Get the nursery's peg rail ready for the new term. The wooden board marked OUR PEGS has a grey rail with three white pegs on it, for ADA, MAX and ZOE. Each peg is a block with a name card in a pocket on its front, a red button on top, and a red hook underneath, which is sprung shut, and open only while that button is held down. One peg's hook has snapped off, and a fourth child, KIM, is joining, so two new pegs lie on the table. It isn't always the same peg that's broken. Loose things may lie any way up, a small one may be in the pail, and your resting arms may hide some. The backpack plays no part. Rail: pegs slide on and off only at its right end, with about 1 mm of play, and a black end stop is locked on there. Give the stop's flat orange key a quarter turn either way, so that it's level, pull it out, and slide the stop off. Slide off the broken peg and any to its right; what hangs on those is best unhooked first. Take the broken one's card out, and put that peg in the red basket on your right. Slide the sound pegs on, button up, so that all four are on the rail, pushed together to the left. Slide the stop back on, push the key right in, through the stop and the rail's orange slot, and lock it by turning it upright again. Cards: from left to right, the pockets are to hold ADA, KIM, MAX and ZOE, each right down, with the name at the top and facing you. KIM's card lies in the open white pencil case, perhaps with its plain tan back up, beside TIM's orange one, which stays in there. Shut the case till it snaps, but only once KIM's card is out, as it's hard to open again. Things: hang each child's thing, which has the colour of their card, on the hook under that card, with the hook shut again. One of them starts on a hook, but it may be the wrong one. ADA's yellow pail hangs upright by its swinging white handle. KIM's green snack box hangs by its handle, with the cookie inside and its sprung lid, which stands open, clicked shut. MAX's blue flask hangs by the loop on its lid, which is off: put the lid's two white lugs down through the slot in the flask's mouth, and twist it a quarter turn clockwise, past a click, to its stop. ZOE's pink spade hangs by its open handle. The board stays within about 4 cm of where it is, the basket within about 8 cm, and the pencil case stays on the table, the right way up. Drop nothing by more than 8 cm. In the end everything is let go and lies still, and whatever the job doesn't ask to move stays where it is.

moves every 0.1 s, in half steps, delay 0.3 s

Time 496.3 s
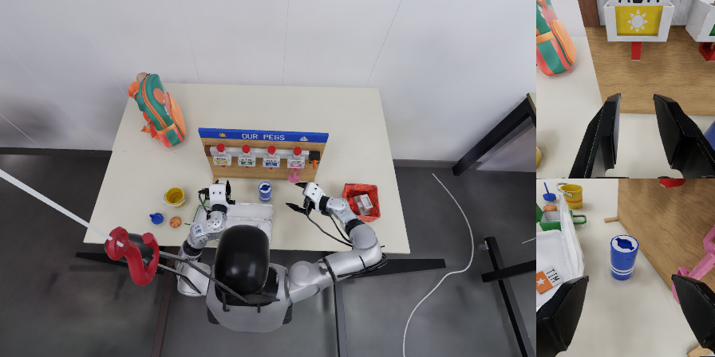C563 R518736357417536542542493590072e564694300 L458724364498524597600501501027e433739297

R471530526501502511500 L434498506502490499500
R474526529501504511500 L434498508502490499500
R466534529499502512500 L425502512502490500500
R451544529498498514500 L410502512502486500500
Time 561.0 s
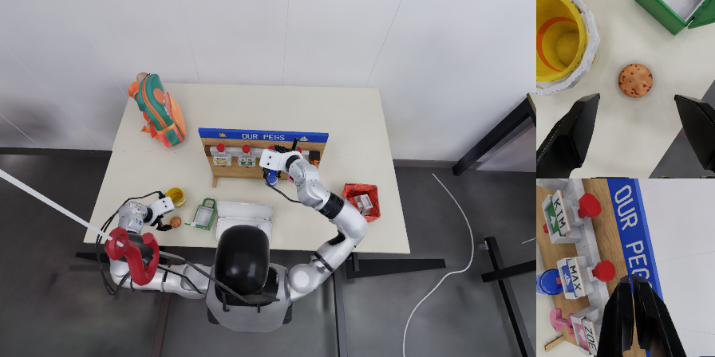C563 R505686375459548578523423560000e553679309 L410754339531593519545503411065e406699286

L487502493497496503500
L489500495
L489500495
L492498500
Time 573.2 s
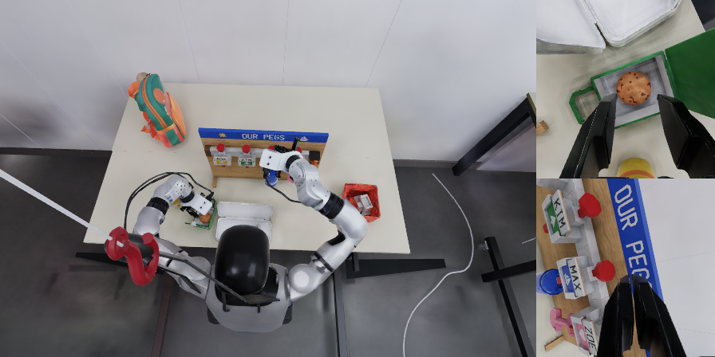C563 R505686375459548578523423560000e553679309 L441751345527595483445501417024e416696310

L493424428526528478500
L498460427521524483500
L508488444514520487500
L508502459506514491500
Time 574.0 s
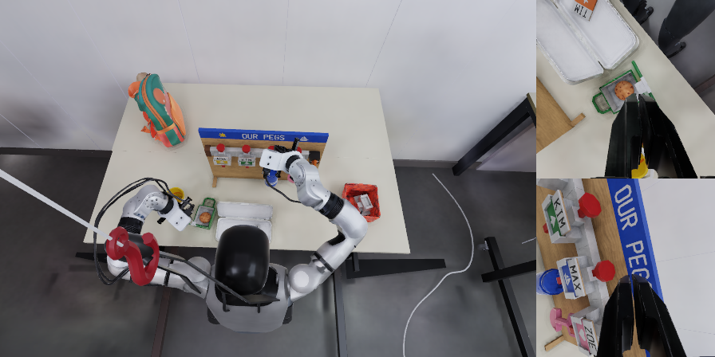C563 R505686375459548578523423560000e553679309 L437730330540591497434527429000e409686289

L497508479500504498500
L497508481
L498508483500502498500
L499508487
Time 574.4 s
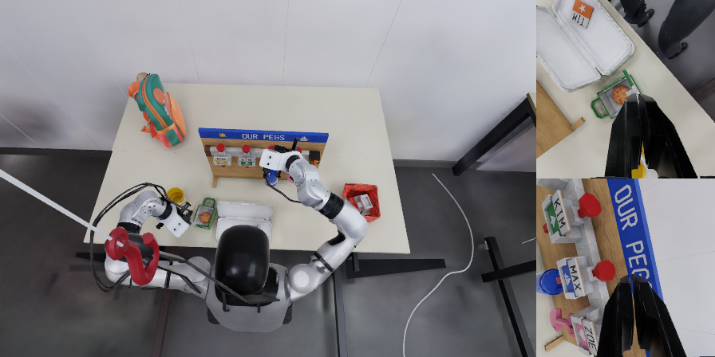C563 R505686375459548578523423560000e553679309 L437730326542591499433530432000e409685286

L498506491
L498506493
L497506495
L497506495
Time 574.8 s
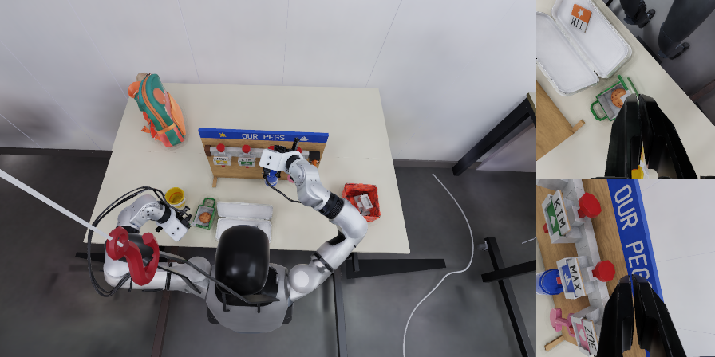C563 R505686375459548578523423560000e553679309 L437730325543590499433532433000e409685284

L499506496
L499504498
hold
hold
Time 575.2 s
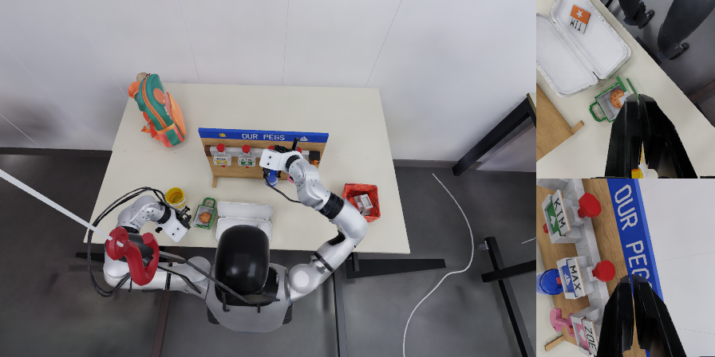C563 R505686375459548578523423560000e553679309 L437731324543590499433531433000e409685284

hold
L500526502
L501552504
L503556519
L506544533
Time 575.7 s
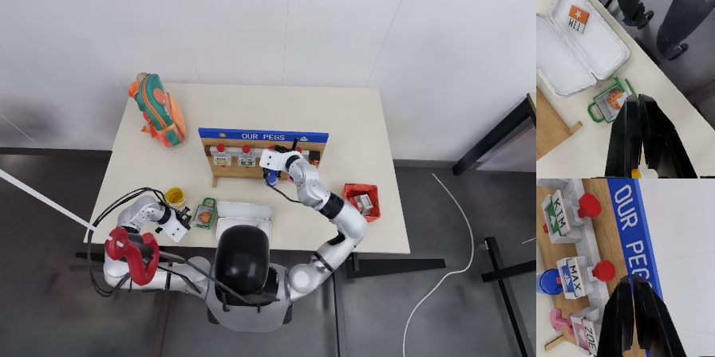C563 R505686375459548578523423560000e553679309 L437732324543590499433531432000e409685285

L508520550
L506506557
L508502566
L513502569
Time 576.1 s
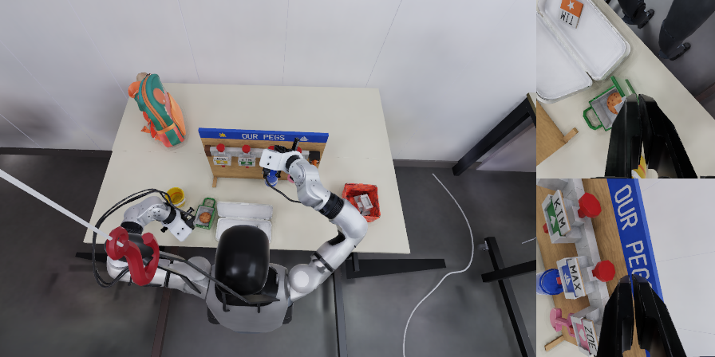C563 R505686375459548578523423560000e553679309 L438740328543590497432531433000e409687290

L510512566
L509518560
L504510540
L500516531
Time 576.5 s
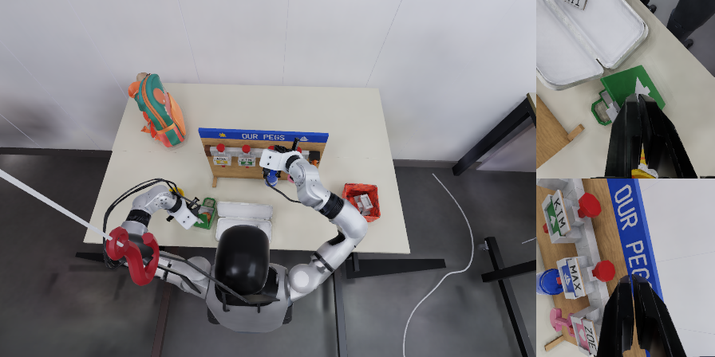C563 R505686375459548578523423560000e553679309 L440743338542591496432529433000e411691299

L501520527
L506524526
L503514521
L500512515
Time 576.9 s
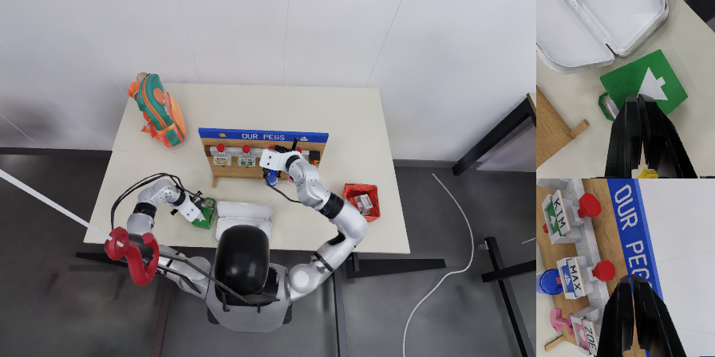C563 R505686375459548578523423560000e553679309 L441748345543590497433529432000e414695306

L501510513
L502512509
L504510509
L504510509
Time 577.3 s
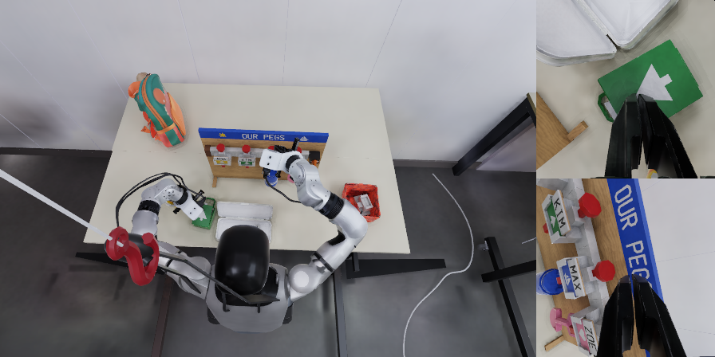C563 R505686375459548578523423560000e553679309 L441751347543590497433529432000e415698309

L503510511
L502506509
L502500507
L502496507
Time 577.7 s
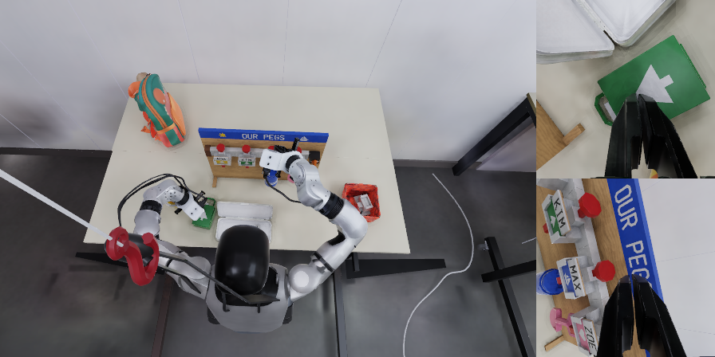C563 R505686375459548578523423560000e553679309 L442754347543590497433529432000e416699310

L503494505
L503494505
L501494504
L501494504
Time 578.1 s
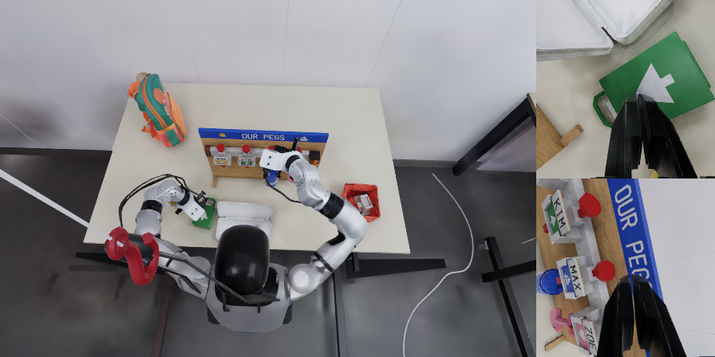C563 R505686375459548578523423560000e553679309 L442755348543590497433529432000e417700310

L501494504
L501496504
hold
hold
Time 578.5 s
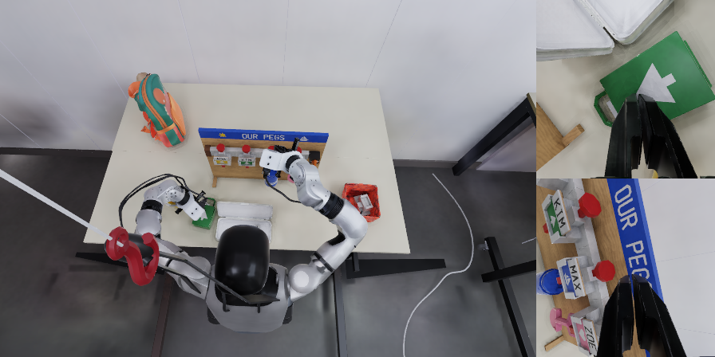C563 R505686375459548578523423560000e553679309 L442754348543590498433530432000e417700311

hold
hold
L502506500
L502512500
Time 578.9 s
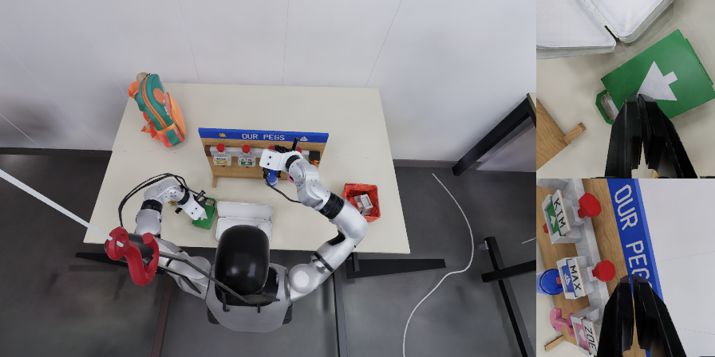C563 R505686375459548578523423560000e553679309 L442754348543590498433530432000e417700311

L500516500
L497520497
L497520497
L497522497
L497522495
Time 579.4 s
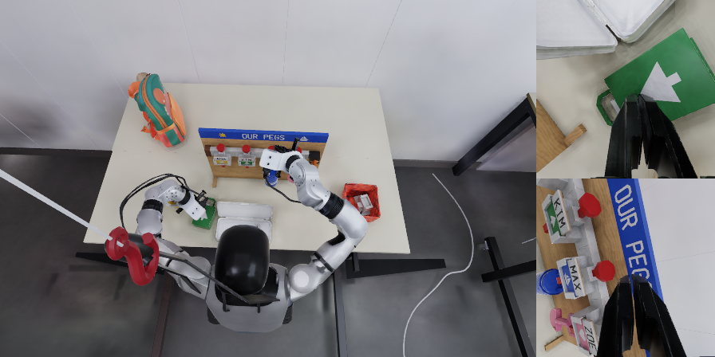C563 R505686375459548578523423560000e553679309 L442756349543590499433531433000e417701311

L496528493
L494532490
L495538488495500505500
L491536485492500506500
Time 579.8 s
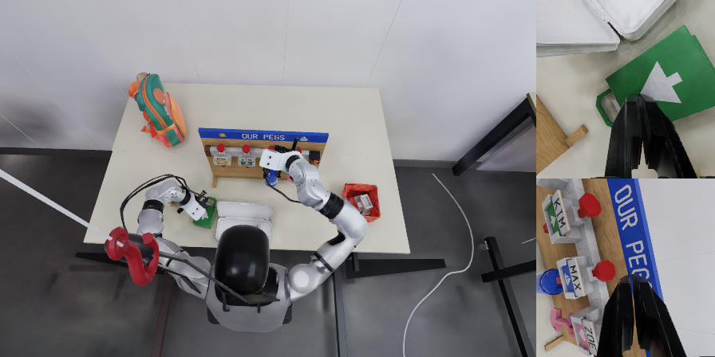C563 R505686375459548578523423560000e553679309 L443756350545589501433534434000e418702312

L500500500500500500500
L500500500500500500500
L499504498
L499504498
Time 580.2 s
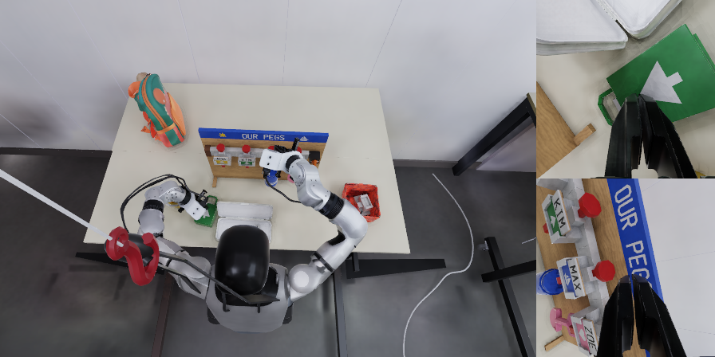C563 R505686375459548578523423560000e553679309 L444756351548588504434539435000e418702312

L497506495
L497506495
L497506495
L495478497
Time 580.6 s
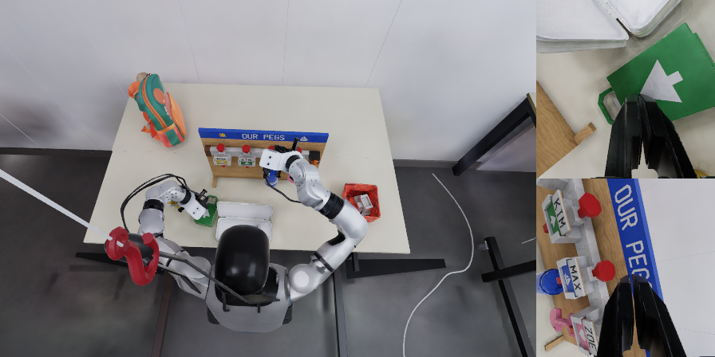C563 R505686375459548578523423560000e553679309 L444756352547588504434538435000e418702312

L493452494
L494428499
L499424498
L502452499
L503480497
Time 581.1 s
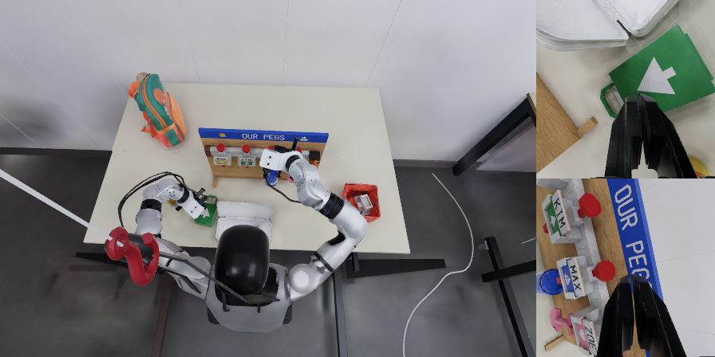C563 R505686375459548578523423560000e553679309 L442749351546589504433537435000e417699311

L502496499
hold
hold
hold
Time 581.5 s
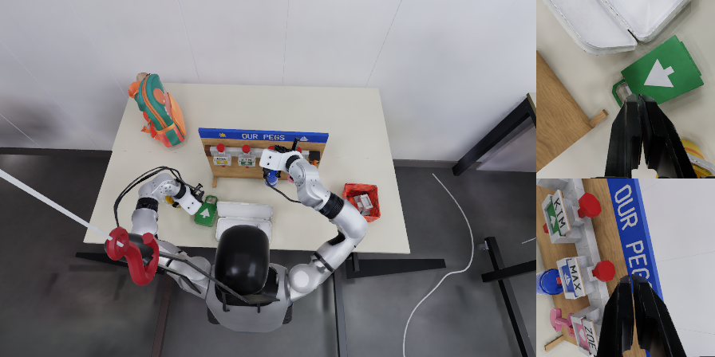C563 R505686375459548578523423560000e553679309 L442744351546589503433537435000e416696310

hold
R491502494500486492500 L509504482512510501500
R483502487502472486500 L518510463526518504500
R477506484505462481500 L528520447533528508500
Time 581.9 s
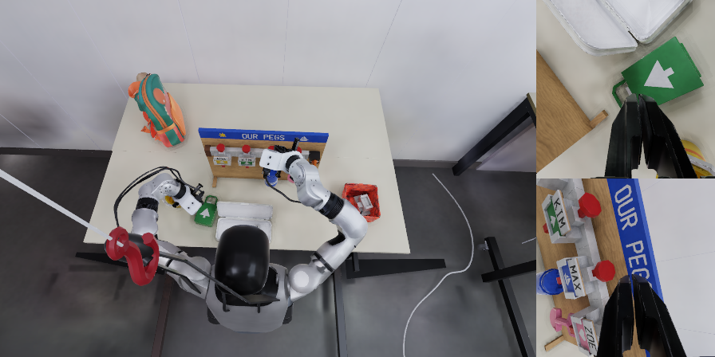C563 R505686375459548578523423560000e553679309 L442744351547588503434537435000e415696309

R477510484505462481500 L538520450535532509500
R475520483503460478500 L536518457535534509500
R478524482503460478500 L532516463537532509500
R478532482503460480500 L531518467537532509500
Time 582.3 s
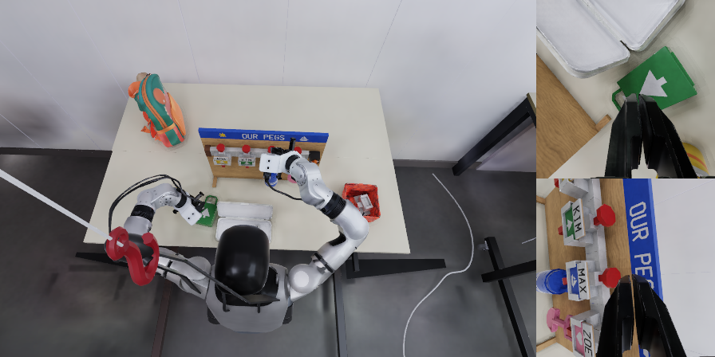C563 R501687372449551569505421561000e554679309 L445745344545588513427545449000e411692300

R474538481503460480500 L531518469537530509500
R474544481503460480500 L532516473537532509500
R472548480503458480500 L532516473537530507500
R476552481503460480500 L532516473537530507500
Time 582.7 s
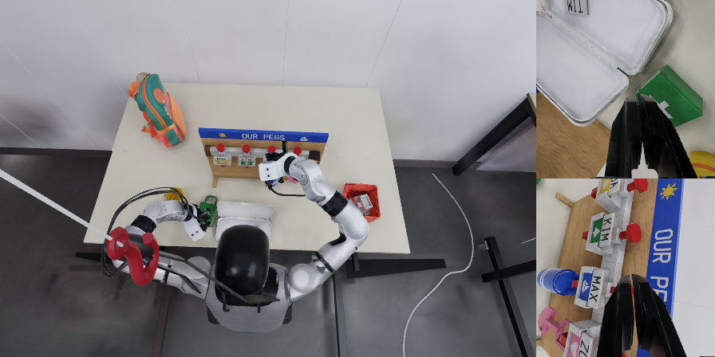C563 R497692369441556558484421559000e555681309 L449747338545587522419550469000e409690294

R476552481505460481500 L532516473537530507500
R476552480503460480500 L531518475537532509500
R474552479503458480500 L531516477537532509500
R474556479503458480500 L532516481537530507500
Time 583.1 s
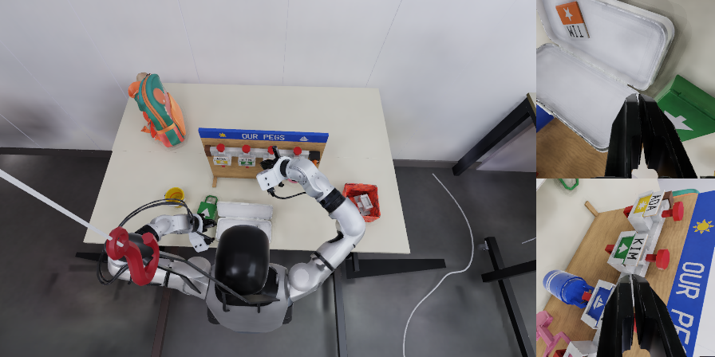C563 R492702366435563543458424550000e553684312 L455750333546582534413550497000e409688289

R476560480503460480500 L531514483537530507500
R478568480503460480500 L534514488537530507500
R480574481503460480500 L535512490537532507500
R480578481502462482500 L526508494524522504500
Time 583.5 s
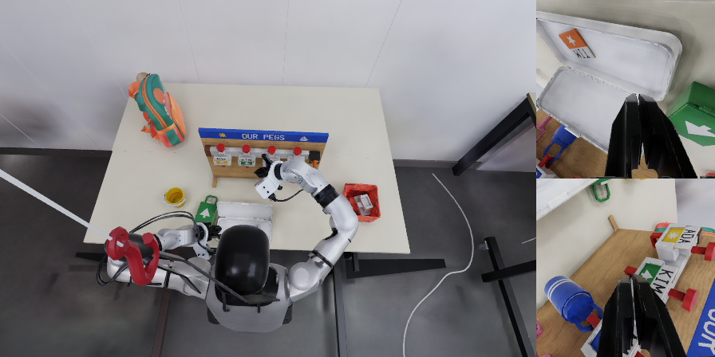C563 R488710363435570530441429537000e550688316 L459752330548577542412545519000e408689288

R485570486502468484500 L514504493512512501500
R487556486501474488500 L506502491
R488544489500478492500 L505504489
R492536492501484494500 L505504489
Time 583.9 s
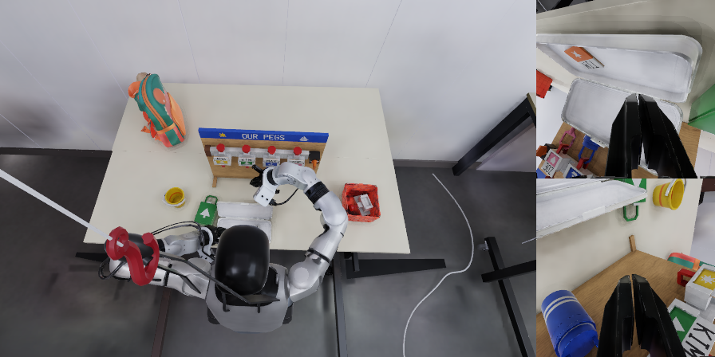C563 R484724359438577516426436520000e544692320 L463754330552571549415536538000e408692290

R492530492501486496500 L505504489
R495524495501490496500 L506502491
R491520494499490498500 L506502493
R493516494499492498500 L503500497
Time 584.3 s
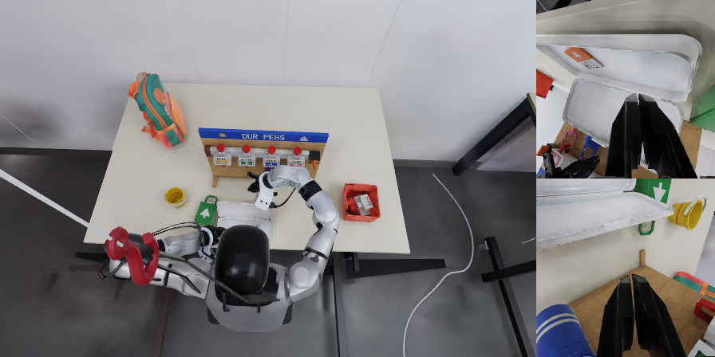C563 R482733358441581509420441509000e539695322 L464754330552570549415536539000e408692290

R495516495499492498500
R495514495500494498500
R493516494500492498500
R493510494
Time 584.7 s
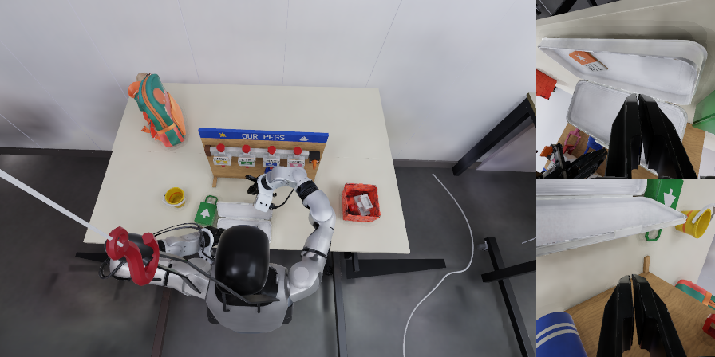C563 R482736357443582506418443505000e537697323 L464755329553570548416536540000e408692290

R495504495
R497500495
R497498495
R497498497
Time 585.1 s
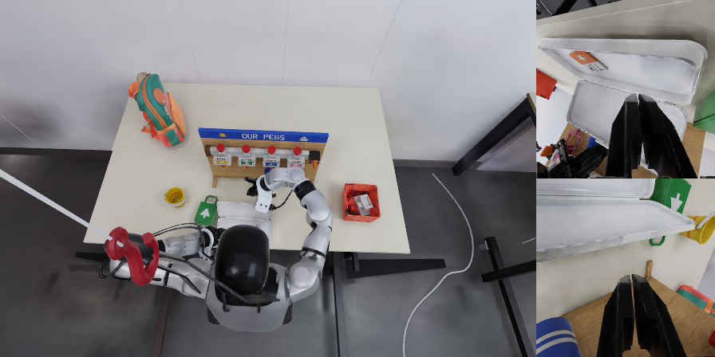C563 R481738357444583505417444502000e535697323 L464755329553570548416536540000e408692290

R497498497
R495496497
R495496497
R496496499
R498496500
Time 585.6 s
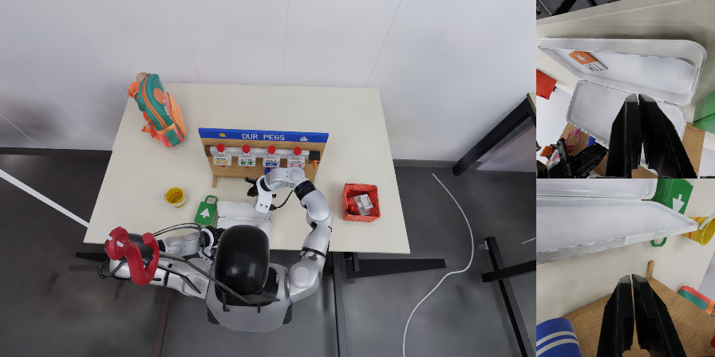C563 R481739356444583505417444502000e535697323 L464755329553570548416536540000e408692290

hold
hold
hold
hold
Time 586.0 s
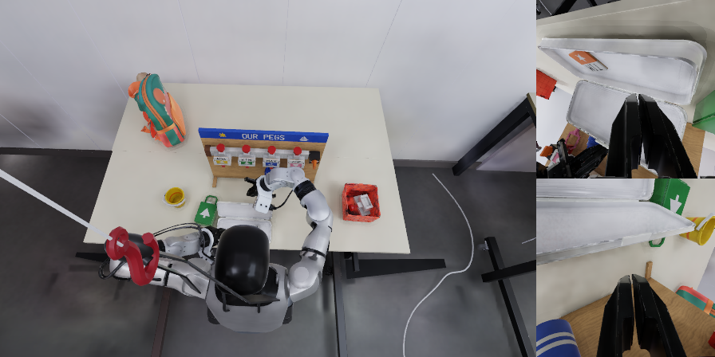C563 R481738356444582504418444503000e535697324 L464755329553570548416536540000e408692290

R500504500 L500506500
R498508500 L501512504
R498510500 L500516506500502500500
R499514498 L499516510
R497518495 L500516508
R497518495 L502516509501502502500
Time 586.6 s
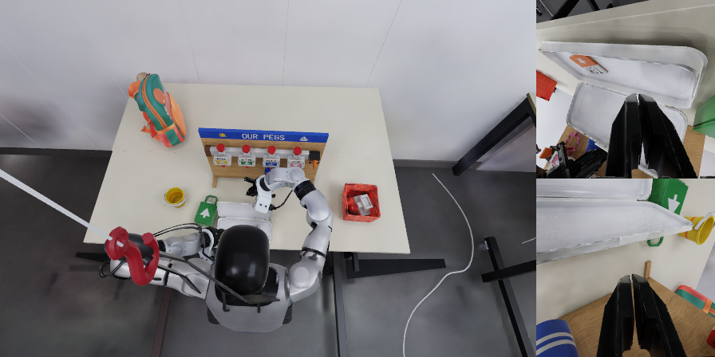C563 R481738357443582505418443503000e535697324 L465756329553570547416537540000e408693291

R499514496 L498512508
R499516496 L498512508
R497520495 L499514506
R497522497 L500516506500502500500
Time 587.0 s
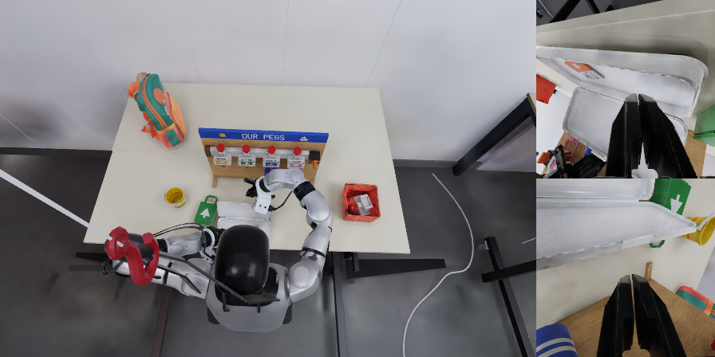C563 R480740356443582505418443503000e535698323 L465759330553571547416536541000e408696293

R495520497 L500514508
R497516497 L500514506
R500512498 L501516504
R501508496 L499516504
